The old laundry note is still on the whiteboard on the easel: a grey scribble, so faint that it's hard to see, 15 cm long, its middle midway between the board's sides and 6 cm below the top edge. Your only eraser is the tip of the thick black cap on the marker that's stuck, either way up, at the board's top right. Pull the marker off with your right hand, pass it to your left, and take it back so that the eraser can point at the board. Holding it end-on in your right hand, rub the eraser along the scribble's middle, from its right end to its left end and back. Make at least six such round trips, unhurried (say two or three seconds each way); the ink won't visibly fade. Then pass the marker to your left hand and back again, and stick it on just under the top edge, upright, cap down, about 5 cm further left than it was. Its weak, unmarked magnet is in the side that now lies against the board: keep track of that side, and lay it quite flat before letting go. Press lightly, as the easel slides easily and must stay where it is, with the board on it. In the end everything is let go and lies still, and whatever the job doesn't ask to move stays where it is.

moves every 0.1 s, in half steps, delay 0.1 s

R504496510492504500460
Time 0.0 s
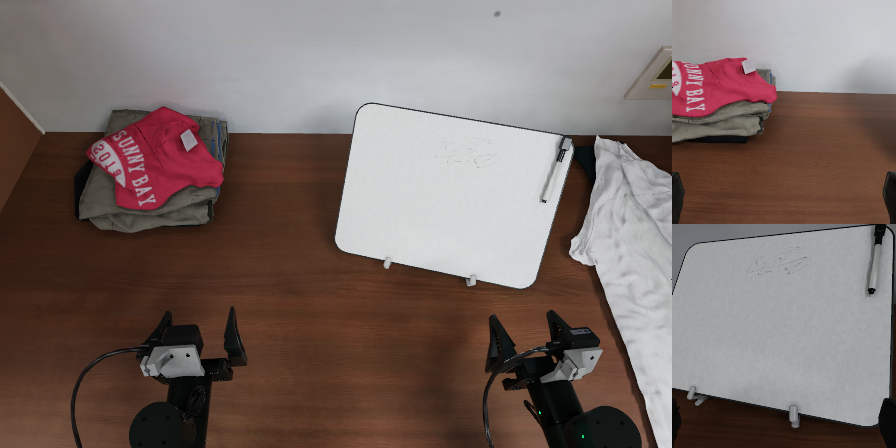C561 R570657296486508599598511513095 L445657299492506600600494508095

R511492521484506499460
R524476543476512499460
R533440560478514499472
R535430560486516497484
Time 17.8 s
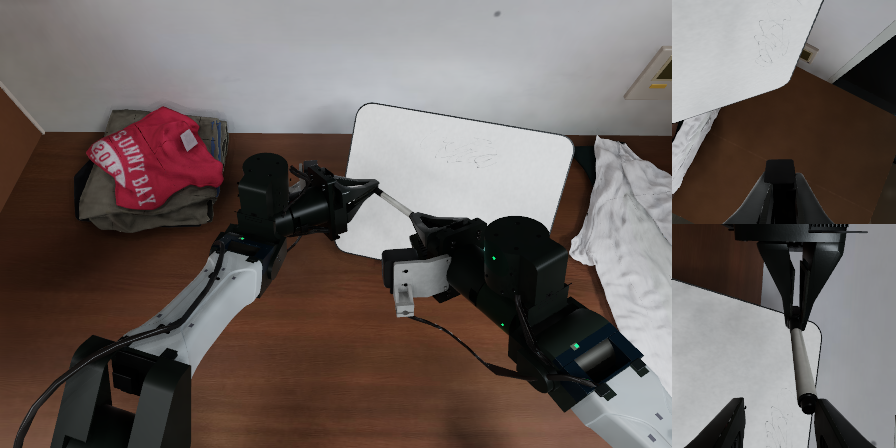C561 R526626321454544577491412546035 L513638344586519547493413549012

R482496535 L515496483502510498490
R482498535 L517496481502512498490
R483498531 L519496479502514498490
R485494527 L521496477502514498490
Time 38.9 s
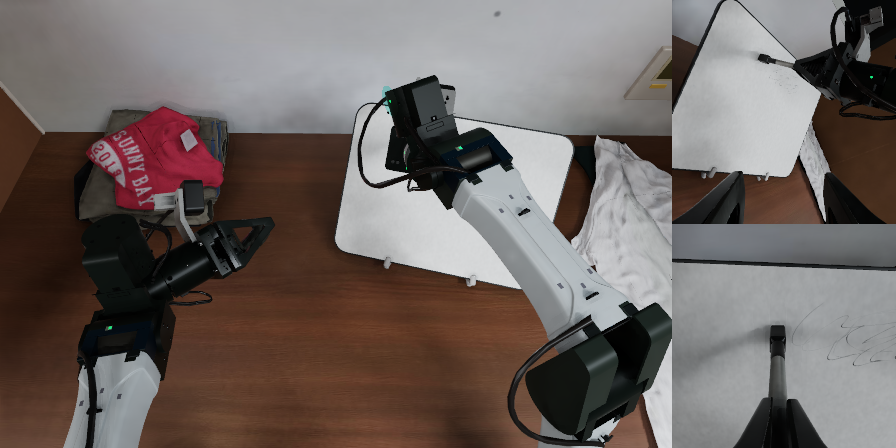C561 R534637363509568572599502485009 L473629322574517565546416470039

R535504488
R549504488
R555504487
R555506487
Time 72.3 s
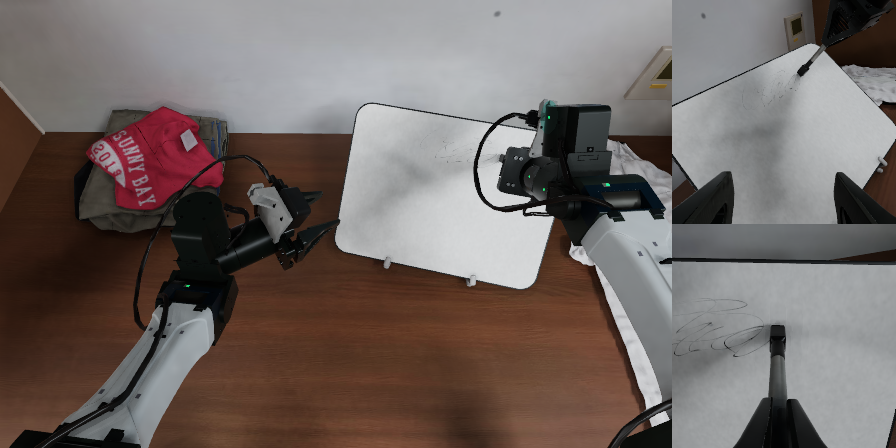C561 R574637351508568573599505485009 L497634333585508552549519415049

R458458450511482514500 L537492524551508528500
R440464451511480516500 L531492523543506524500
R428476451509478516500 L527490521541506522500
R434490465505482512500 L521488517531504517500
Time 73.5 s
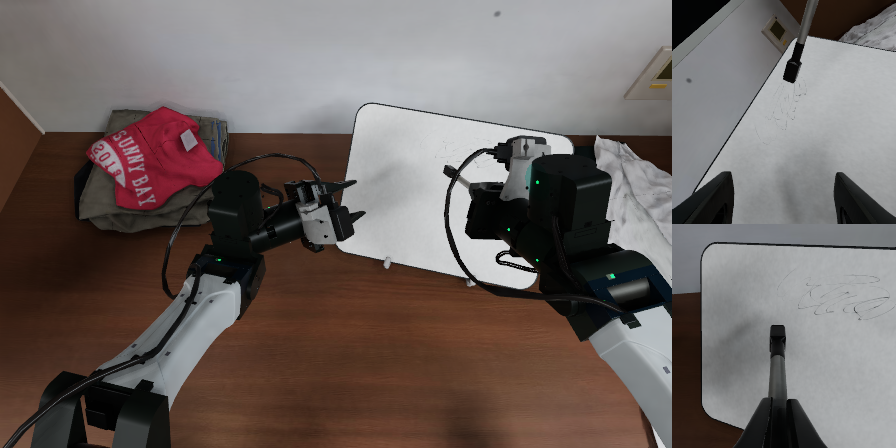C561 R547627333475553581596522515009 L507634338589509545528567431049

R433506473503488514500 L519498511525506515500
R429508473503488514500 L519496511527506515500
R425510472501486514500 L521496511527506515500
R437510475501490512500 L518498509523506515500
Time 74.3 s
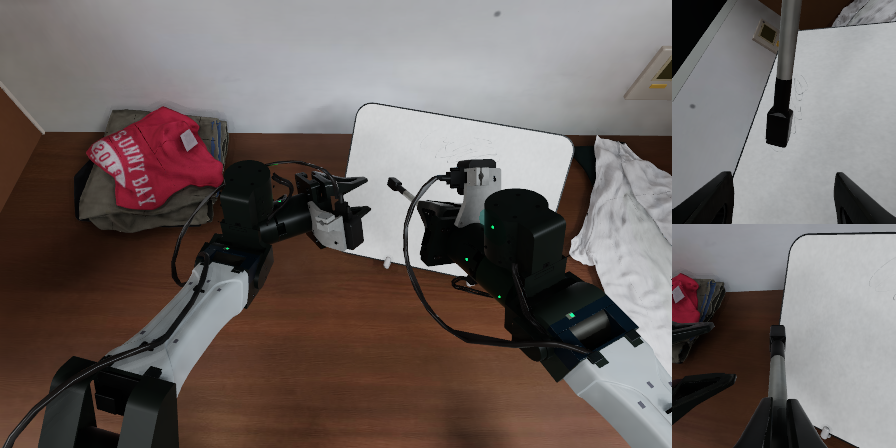C561 R530627327459544580591531529009 L510634339590512542515582445049

R467510488500492508500 L516498509516504509500
R473508489498494506500 L512496509512502507500
R480508491483510529500 L516498509510502506500
R486506493469524554500 L521498511510502508500
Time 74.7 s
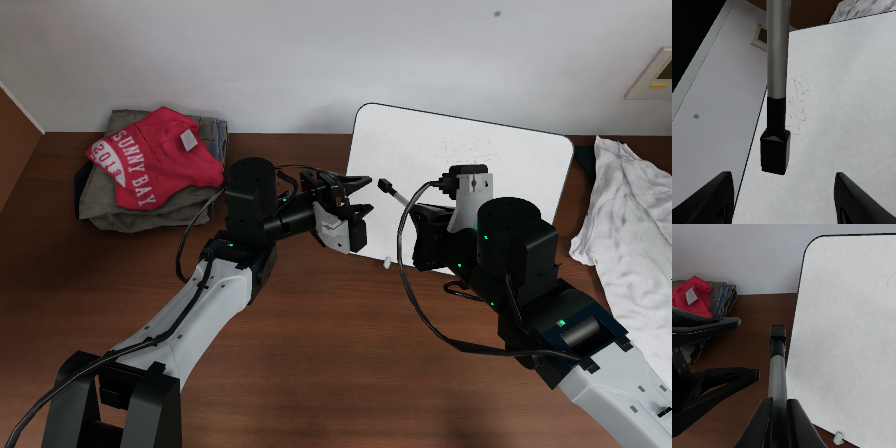C561 R527628326457541580588538528009 L512635340590513541510587451049

R488506495452540584500 L523500511508502506500
R488506497441550605500 L521498513506500504500
R488508497434556619500 L517498511
R488508497428560626500 L515496511
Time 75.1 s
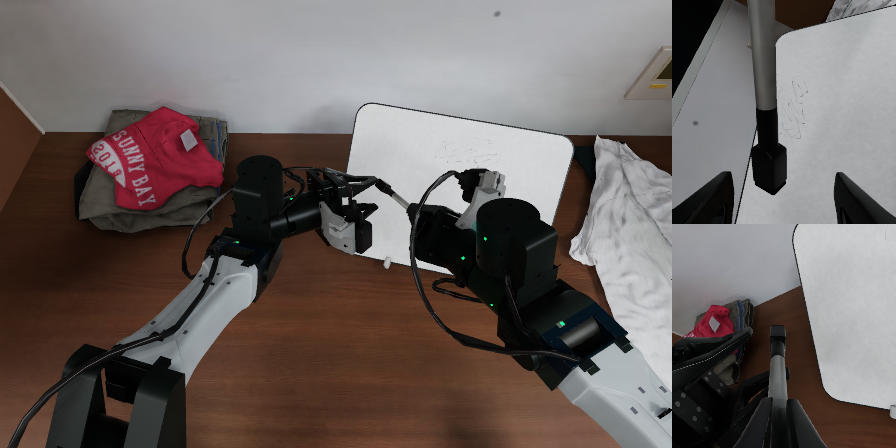C561 R527628325457541581568573499009 L514635340590514541508588453049

R488508495432556617500 L513494511
R490508496437552609500 L512492509
R490508496456536574500 L510492508
R490508496472522545500 L510492508
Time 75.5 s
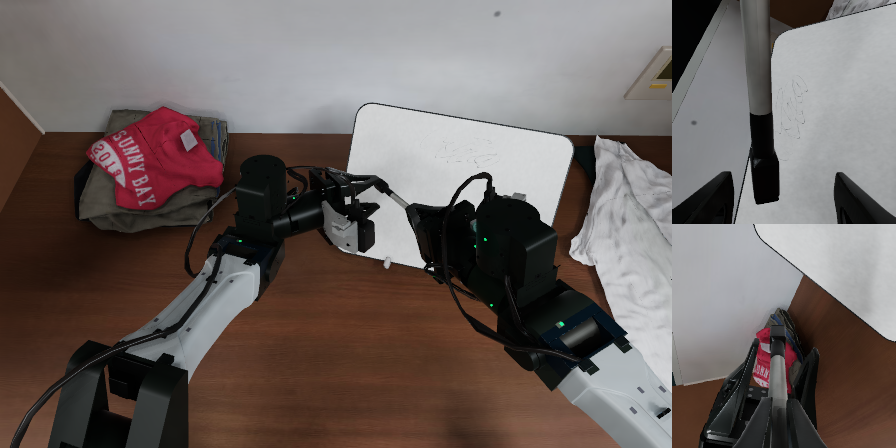C561 R525628324457541580518591463009 L514636341590514541508588453049

R490508496485510523500 L510492508
R490508496490504510500 L510492508
R490508496494502506500 L506496506
R490506496 L502498504
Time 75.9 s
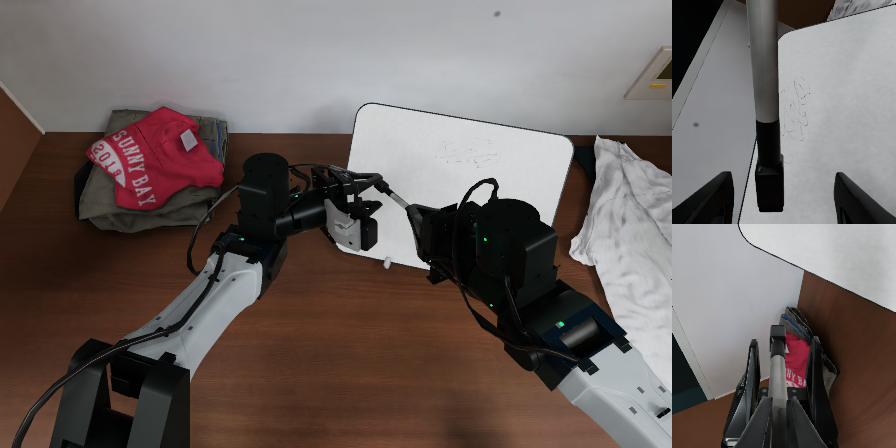C561 R525628324457541580508590458009 L515635341590513541508588454049

R492508498
R496506500
R500506502
R500506502
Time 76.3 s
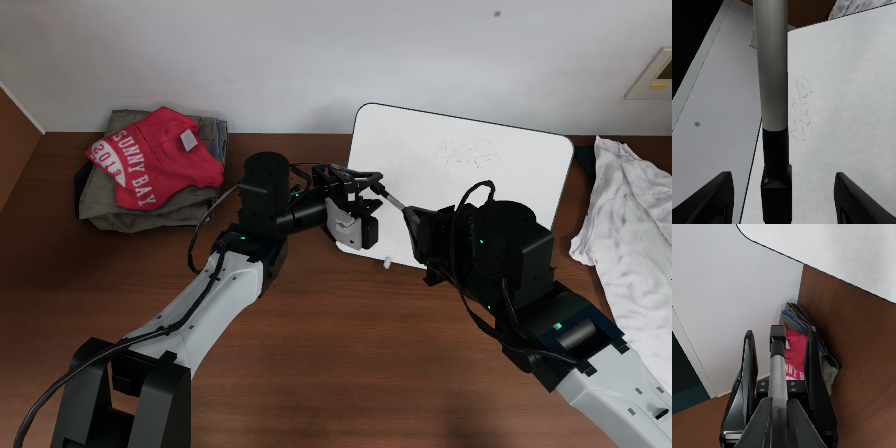C561 R524629323456541580506590457009 L515635342590513542508588454049

R500506502
R500504502
hold
hold
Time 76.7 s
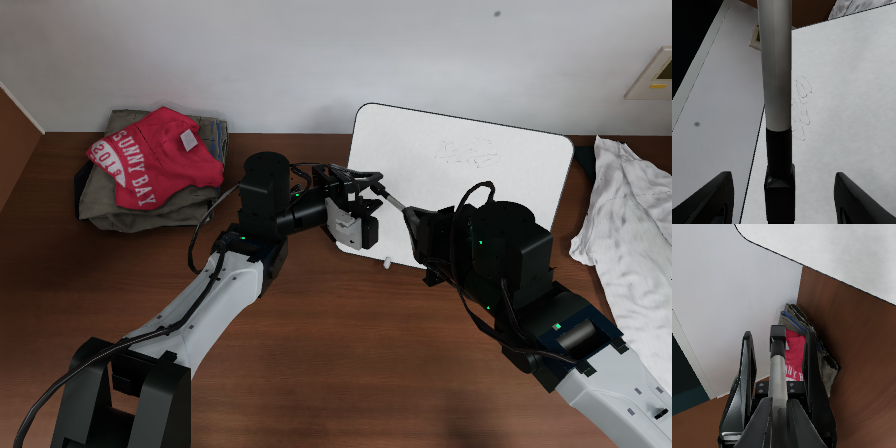C561 R524629323456542580506590457009 L515635342590513542508588454049

L502500500500500500460
L502500500500500500460
L500500500500500500479
L500500500500500500495
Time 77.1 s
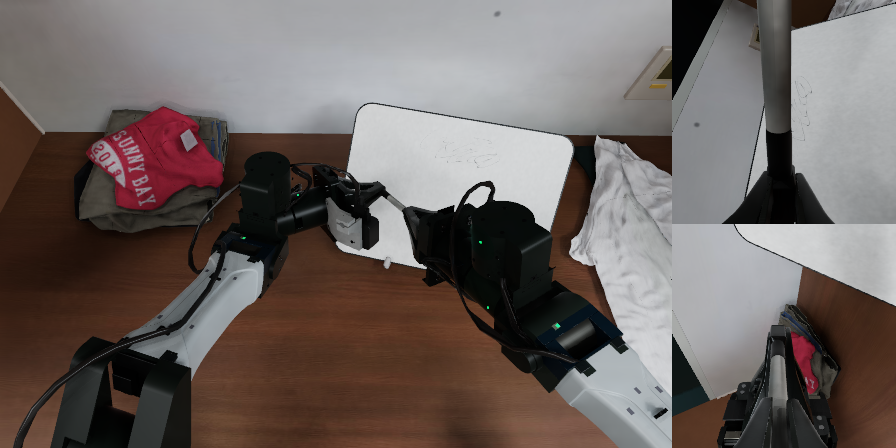C561 R524629324457542580506590457009 L516635342590513541508588454012

L500500500500500500495
L500500500500500500495
R500500500500500498537
R500500500500500498537
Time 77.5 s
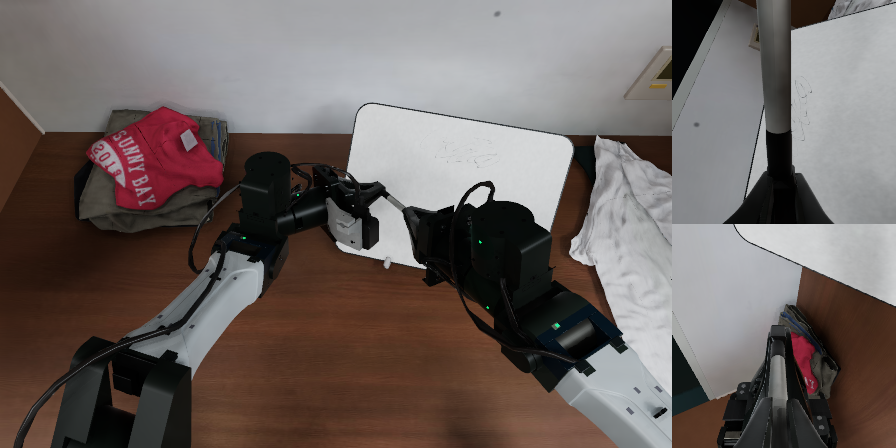C561 R524629324457542580507590456026 L516635342590514541508588454012

R500500500500500500520
hold
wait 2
R511486479
R522476459
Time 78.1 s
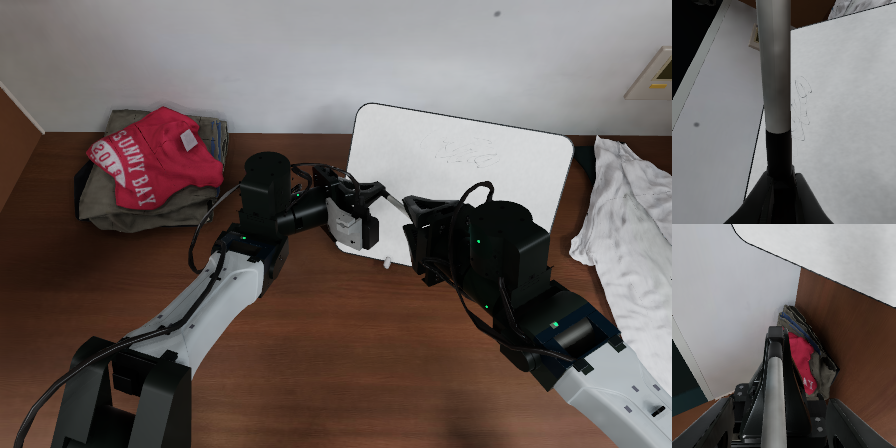C561 R524630323457543579507589456045 L516635342590514541508588454012

R531462442
R535452438
R524470459517486477500
R511488481530474451500
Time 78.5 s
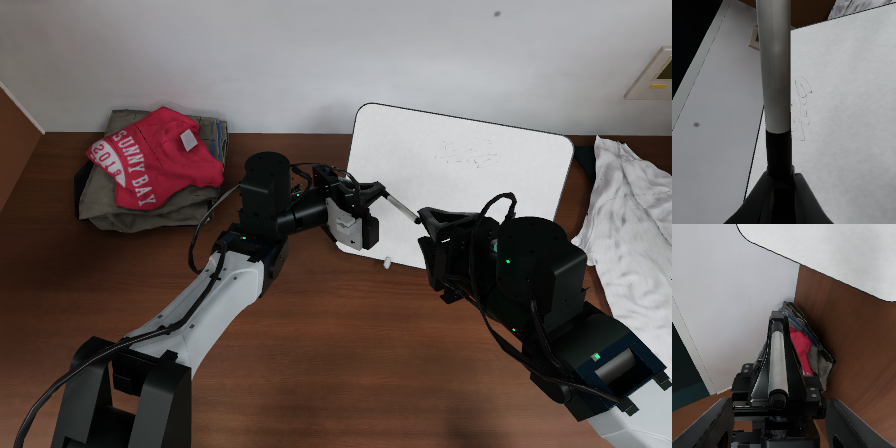C561 R529623315456541580509590458045 L516635342590514541508588454012

R504502494544458418500 L500498500475496487490
R502504496555448397500 L500498500453492476490
R502504496562440383500 L500500500418488462490
R502504496566438377500 L500500498394484451490
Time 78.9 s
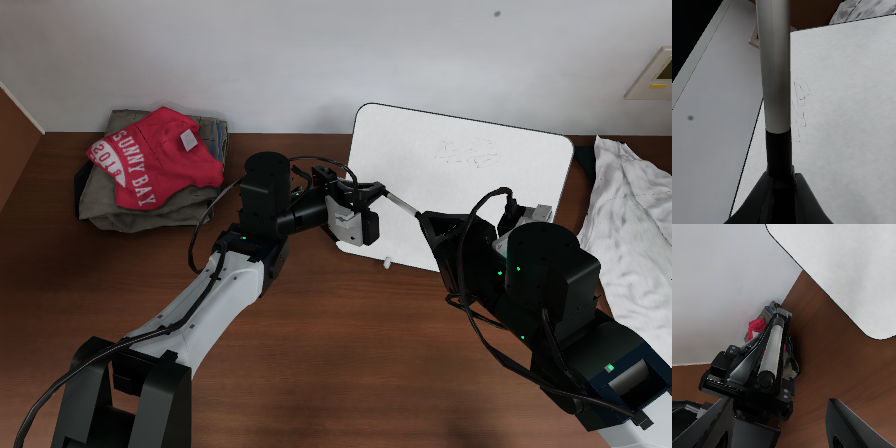C561 R530623315456541580553583486045 L516635342590513542516578440011

R502502496563440385500 L500500498377482442490
R502502498559446395500 L500500500367480438490
R496494510542460424500 L500502498363480437490
R493486522528474449500 L500500498363478437490
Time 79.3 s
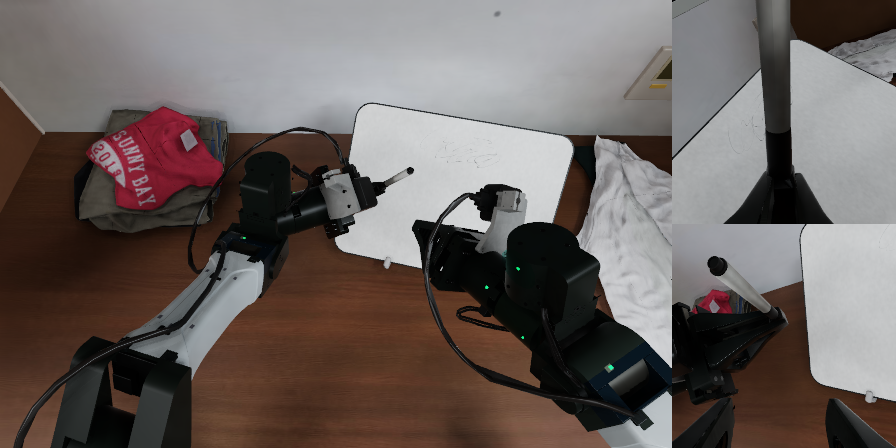C561 R531623316456542579586544525045 L515635342589513543539524411011

R482476549519482469500 L500500500381482446490
R475456567517488479500 L500502498400484453490
R475452563515490487500 L498500500424488464490
R475460567516492491500 L498502498451492476490
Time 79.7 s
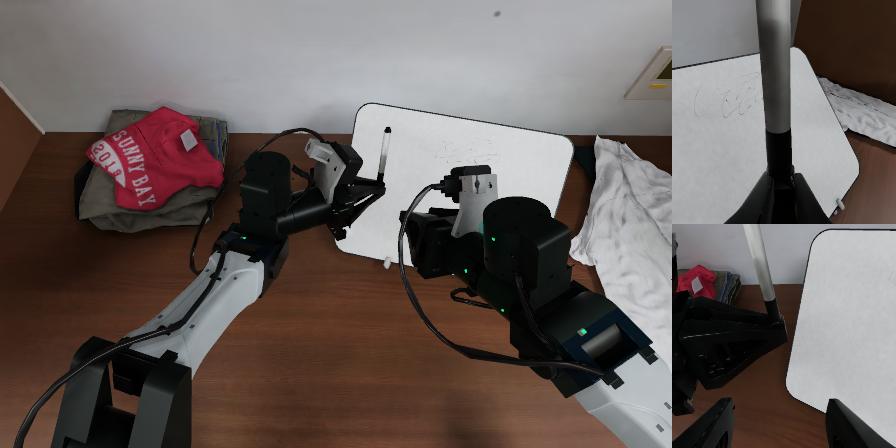C561 R526623324457546578590528534045 L515635342589514544546467417011

R473466573516492493500 L498502498471496487490
R473472571514494493500 L498502498486498493490
R477482561512494493500 L498502500492498496490
R483480553512494495500
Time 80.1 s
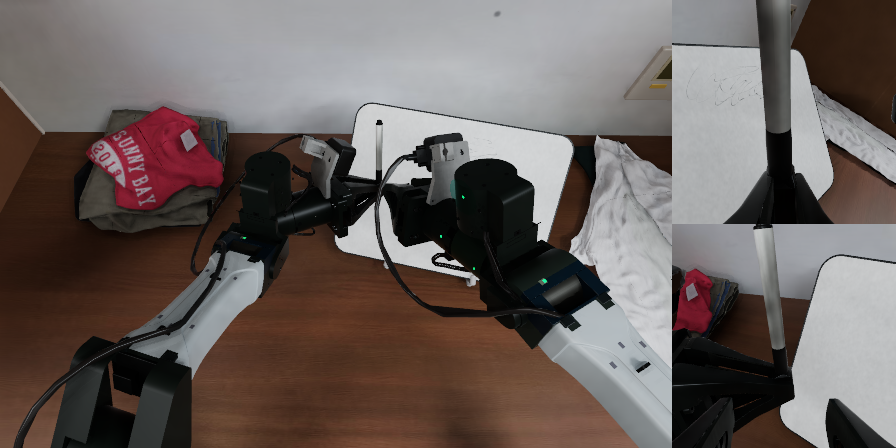C561 R521624335457545578590522538045 L515635342589515544546456422012

R486478547510494498500
R488478541510496498500
R492476534510496500500
R493474528510498502500
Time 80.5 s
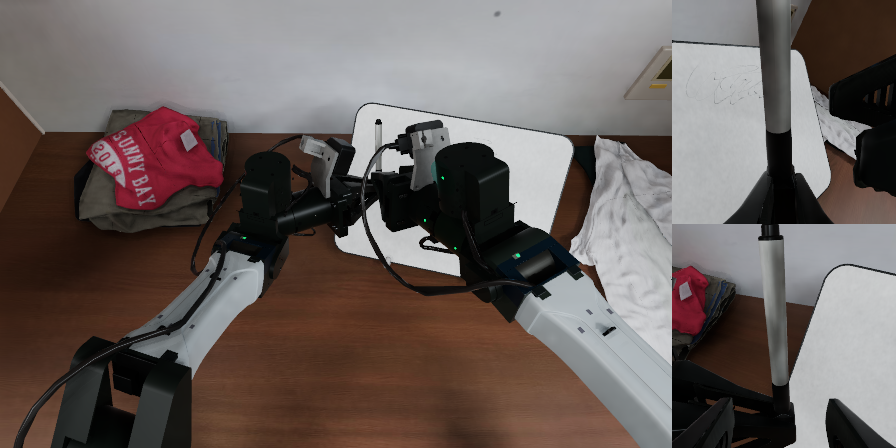C561 R518626340456545578590517540045 L515635342589515544545455423012

R495474526510498502500
R495476526508498500500
R495476526508496500500
R495478524508496500500
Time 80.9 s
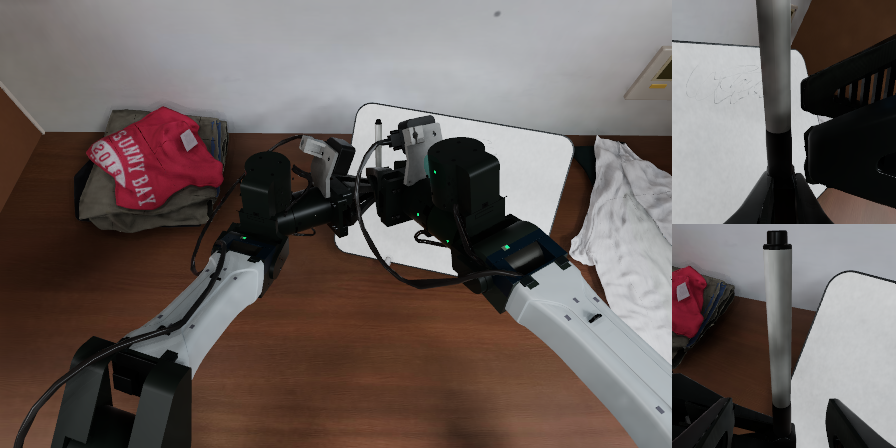C561 R517626343456545578590515542045 L515635342589515544545455423012

R497476522508496500500
R499474518508498502500
R501470514508498504500
R503472512506500504500
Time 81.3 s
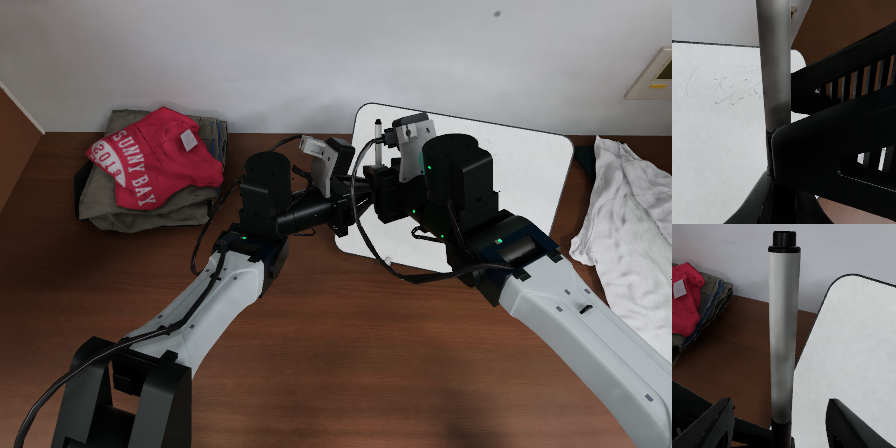C561 R516627344456545578589513543045 L515635342589515544546455423012

R503472512506500504500
R503472512506500506500
R502478510504500504500
R502488506
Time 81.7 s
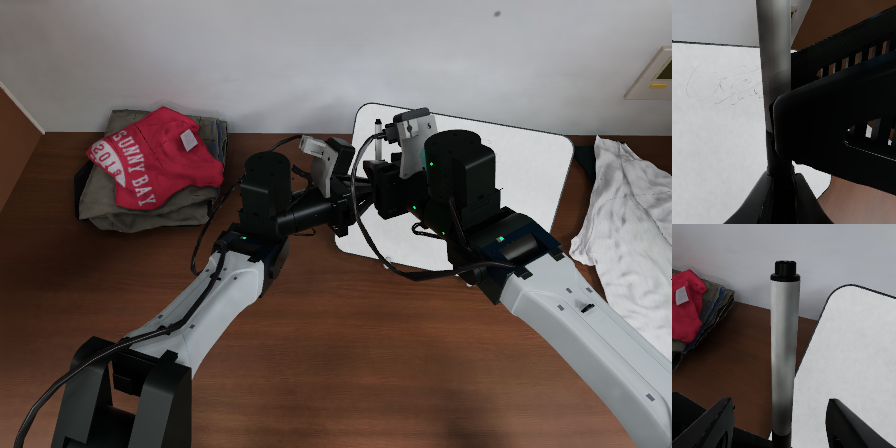C561 R516624345456542579589513543045 L515635342589514544546455423012

R500494504
hold
hold
hold
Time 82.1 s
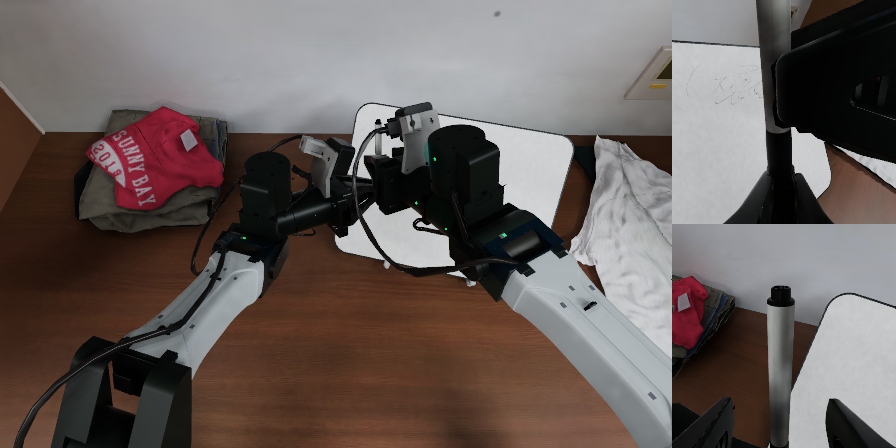C561 R516623346455542579589513543045 L515636342589515544546455423012

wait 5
R500502502
R498504504
R498504504
hold
R500498500500500502461
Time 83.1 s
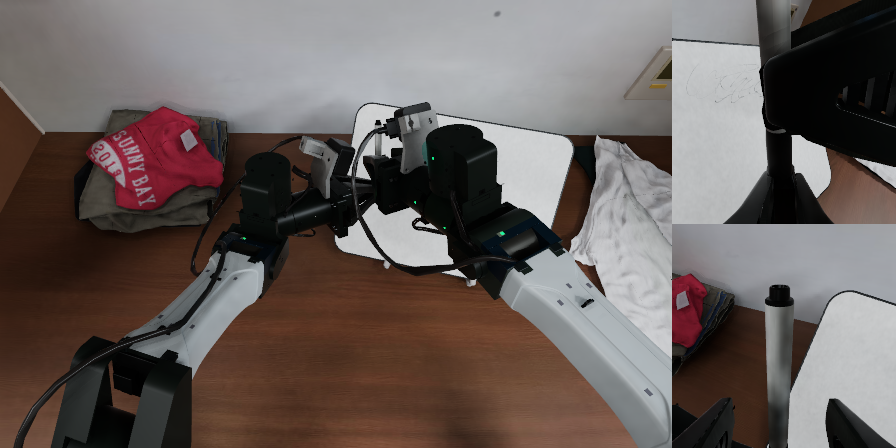C561 R516624346456543579589513543035 L515636342589515544546455423012

R500496500502500502461
R500496500502500502483
hold
hold
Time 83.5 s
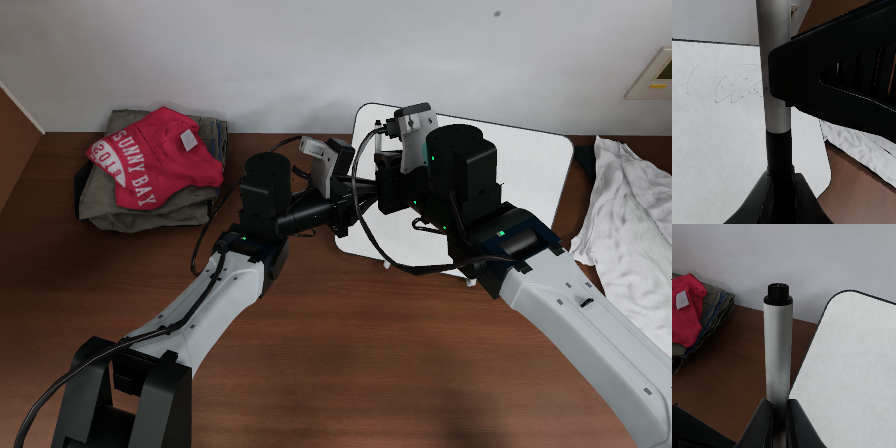C561 R516624347455542579589513543009 L515636342589515544546455423012

hold
L500500498500502500529
L500500498500502500529
L502500498500502500519
R502506496
R502506496
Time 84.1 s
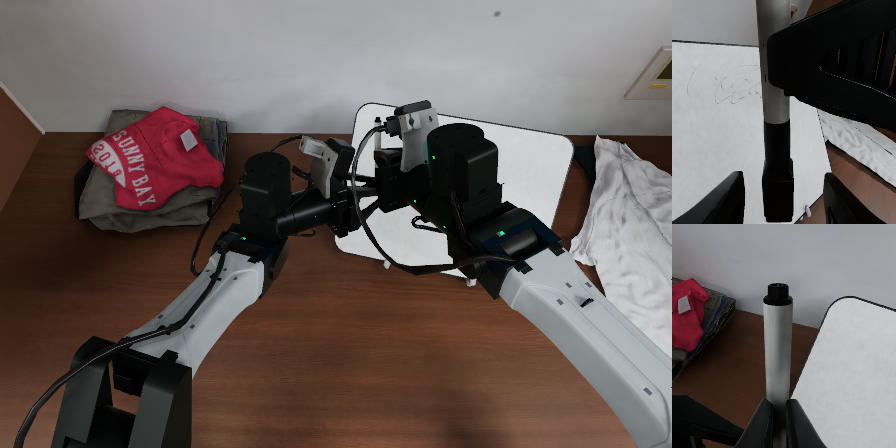C561 R516623347455541579589513543009 L515636342589515544546455423039

R502506496
R502506496 L475494485
R500506498 L449490474
R508508500496502498500 L430482461
R514508501494506496500 L422468460
R520508505492508496500 L424466454506504498500
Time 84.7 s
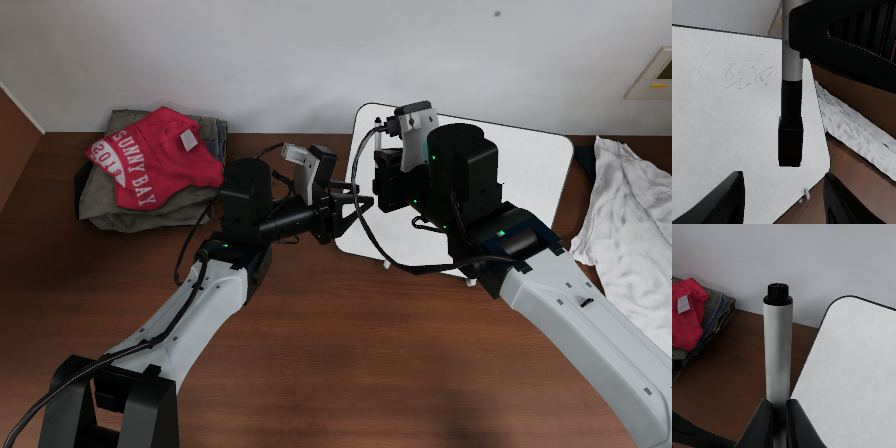C561 R517624347456543579589513543009 L506635338588516545547454425039

R514498505496506498500 L450476464506504500500
R537496514496514498500 L456482466504506500500
R561500521492522496500 L454484466
R557494519494520498500 L461486472
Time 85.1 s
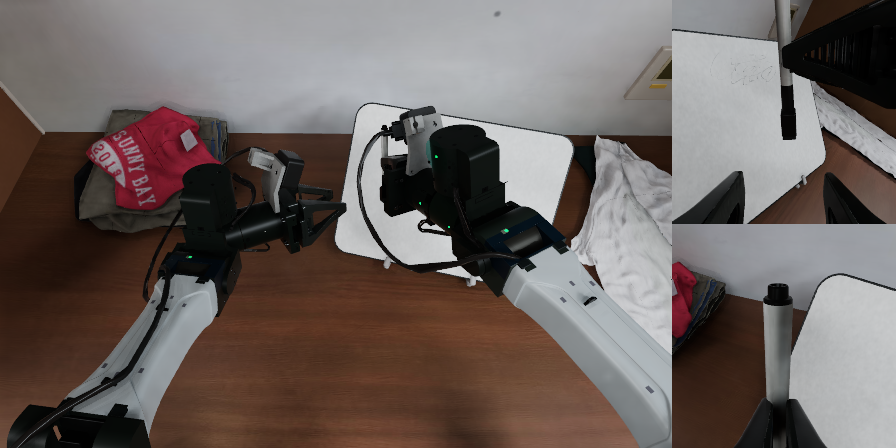C561 R522628347461550577592513538009 L496633334588516544546453425039

R561488521498520498500 L481484481506504498500
R567486521498518498500 L497490486504504498500
R581490522496520496500 L500496490
R561484519500516498500 L498492494
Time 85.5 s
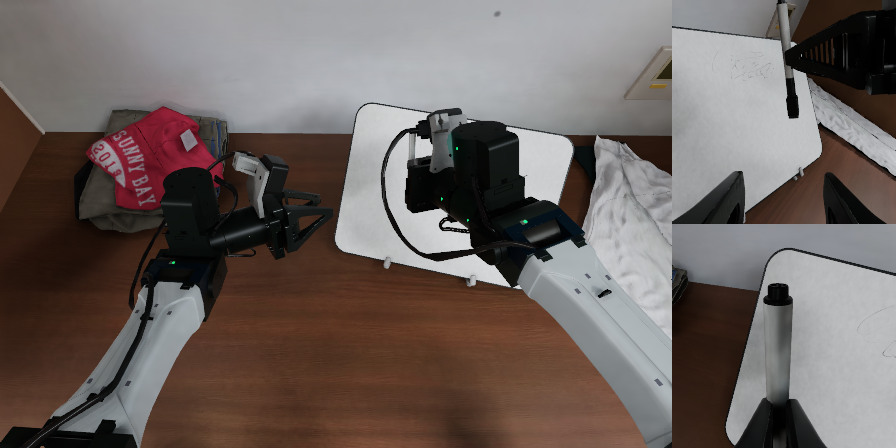C561 R534632349470556578595513527009 L494633332589515543545454424039

R557482515502514498500 L498490496
R563486515500514496500 L498490496
R581494516498518494500 L498492498
R559488515500512496500
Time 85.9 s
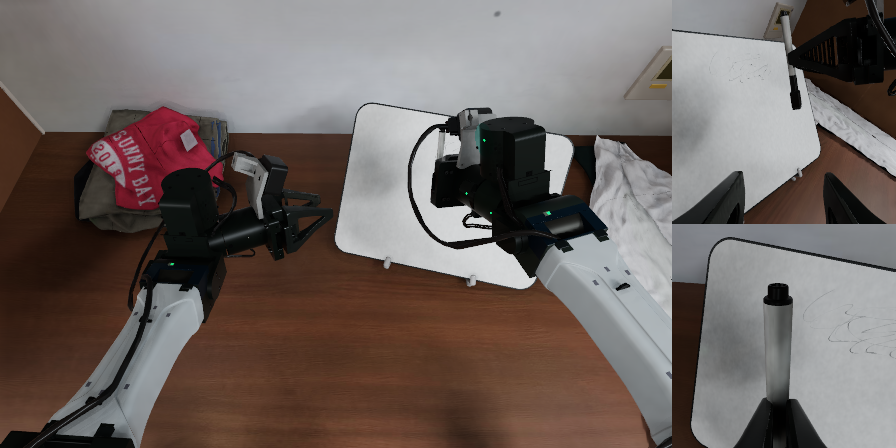C561 R545634351478559578598513518009 L494631331589514543545455423039

R557492515500510494500
R563498515496512494500
R577504518494514492500
R555498519498510494500
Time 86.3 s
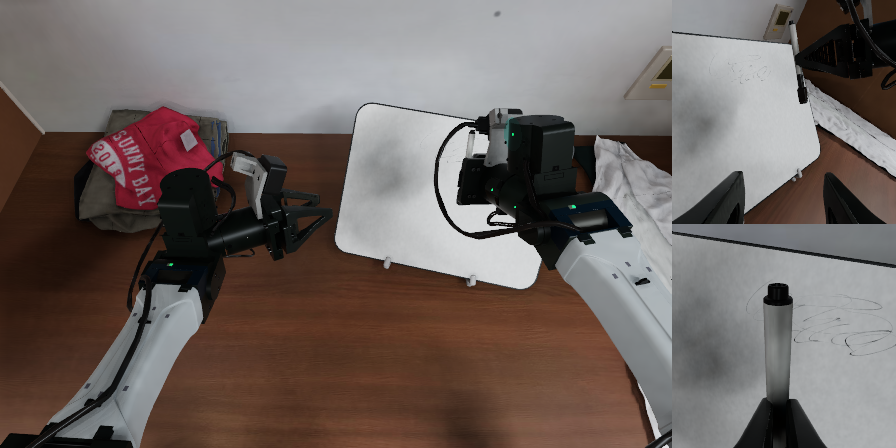C561 R556636351486563577599511509009 L494631331589514543545455423039

R553504523498510492500
R559512525494510492500
R575520528492514492500
R557512525496510492500
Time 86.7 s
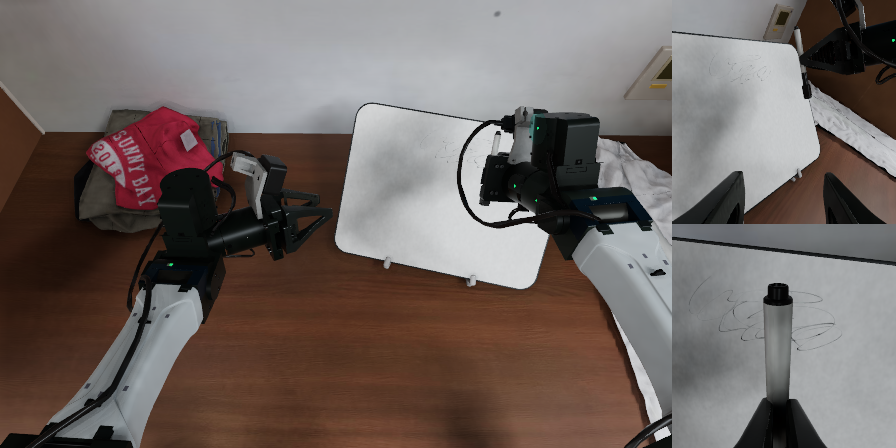C561 R567639353494566575600509500009 L494631331589514543545454423039

R553514525496510492500
R553514527494510492500
R561516529492512492500
R551514528494512492500
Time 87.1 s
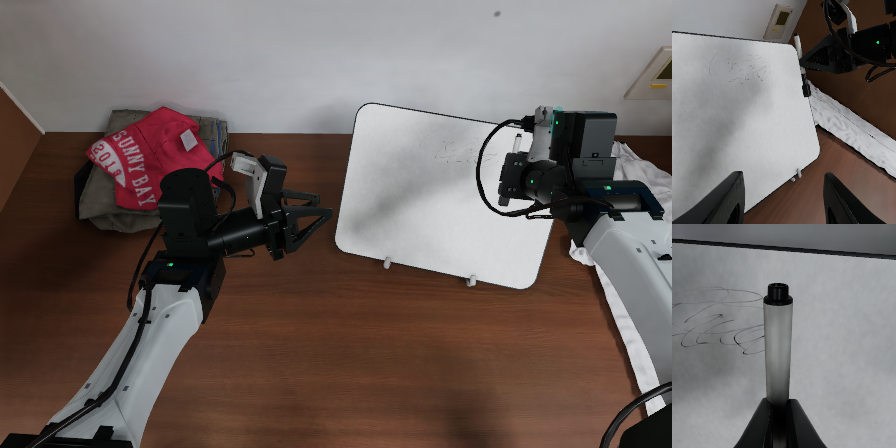C561 R577644356500570571599507493009 L494631331589514543545454423039

R539510526496512490500
R533508526496510490500
R531508525496512490500
R531508523496512492500
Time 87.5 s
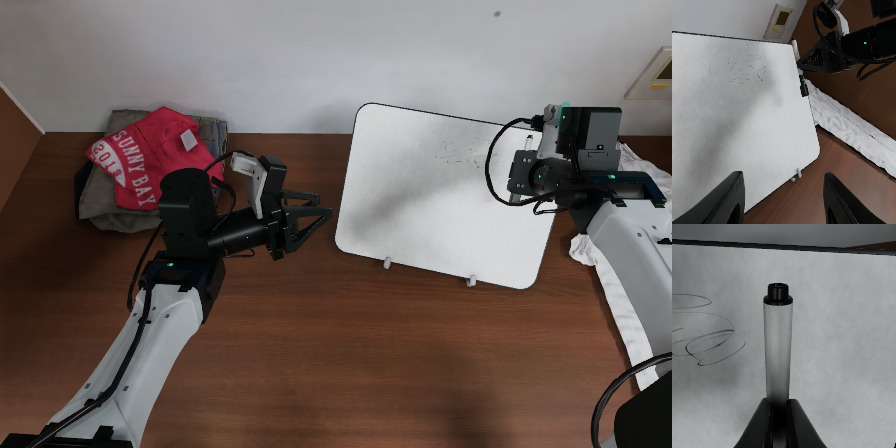C561 R581646358505573569599504488009 L494631331589514543545454423039

R527506521496510492500
R523504519498510494500
R521504521498510494500
R519506521496512494500
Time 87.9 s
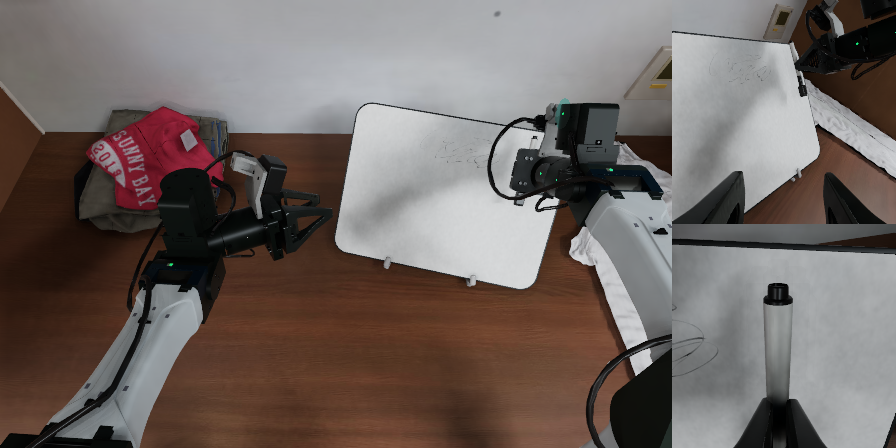C561 R583648359508574567599502485009 L494631331589514543545454423039

R517506523496514494500
R513504519498512494500
R509498516500508496500
R505494512
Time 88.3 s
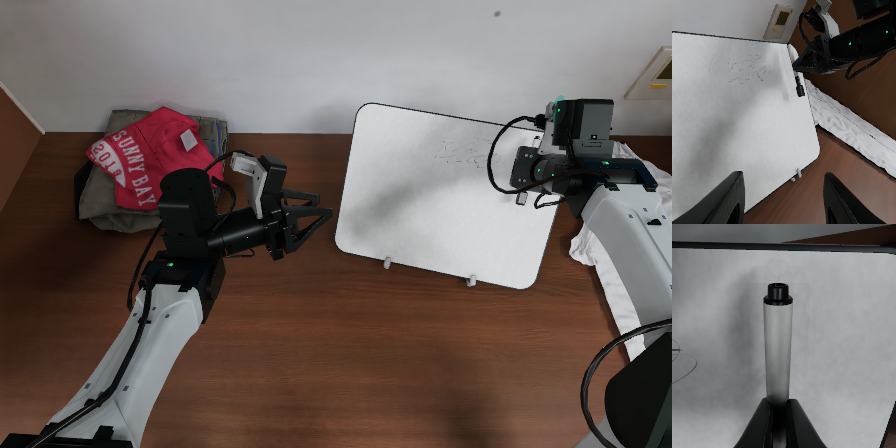C561 R585650360512575564598500481009 L494631331589514543545454423039

R503494512
R503496512
R503496512
R502498510
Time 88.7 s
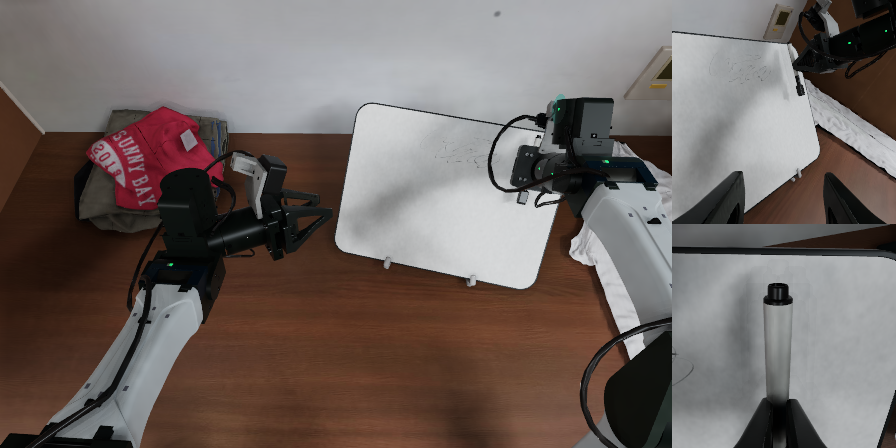C561 R585649361513575565598500480009 L494631331589514543545454423039

R500500506
hold
hold
hold
